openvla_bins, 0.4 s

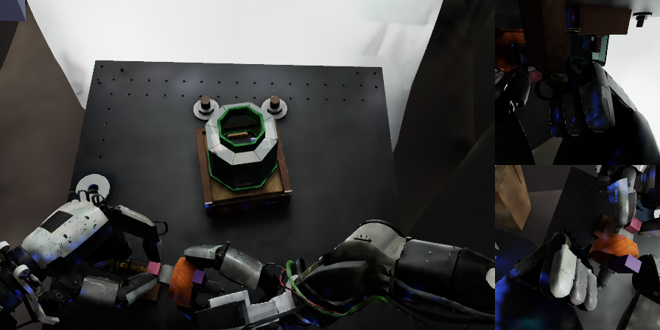R -71 149 633, -51 -37 77, 17 -93 -33, 55, tips 39 111 69, 42 30 76, 23 74 2, 36 73 -13, 47 71 -29. L -117 127 620, 96 27 10, 21 -88 44, 13, tips 34 -90 75, 32 -48 77, 25 -73 17, 41 -70 5, 56 -67 -8. Camera 701, 0 -46 -89

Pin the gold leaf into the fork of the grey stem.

127 129 127 128 127 128 28 128 128 128 128 128 128 128 128 128 128 128 128 128 128 128 127 128 128 128 128 128 57 128 127 128 128 128 128 128 128 128 128 128 128 128 128 128
